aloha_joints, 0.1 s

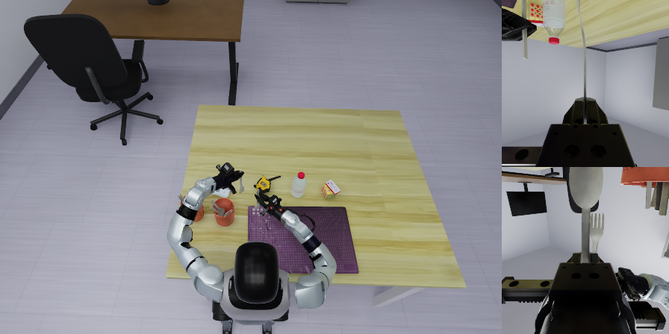R joints -38 -32 36 -3 50 13 6, 368 27 196, 62 78 1, -78 62 0, 9. L joints -71 54 -33 13 -69 49 -26, 407 96 284, 64 -70 -32, 73 68 -3, 2. Camera -184 20 1184, 57 4 -82, 9 -100 1
[-1.247, 0.940, -0.579, 0.230, -1.198, 0.849, -0.457, 0.02, -0.665, -0.567, 0.636, -0.058, 0.877, 0.232, 0.096, 0.11]

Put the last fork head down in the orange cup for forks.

[-1.068, 1.148, -0.455, 0.193, -1.291, 0.816, -0.463, 0.00, -0.665, -0.567, 0.636, -0.058, 0.877, 0.232, 0.096, 0.00]
